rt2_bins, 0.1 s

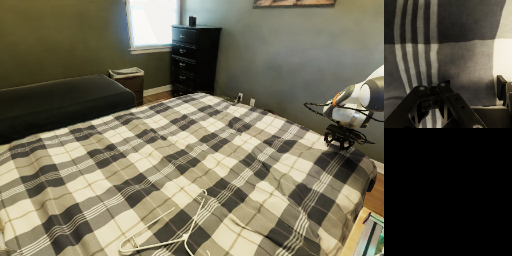R 318 -655 86, 1 0 -100, 100 0 1, 53. Camera 189 540 721, 65 -56 -52, -63 -77 4

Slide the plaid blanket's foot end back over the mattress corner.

0 128 130 141 128 128 128 101
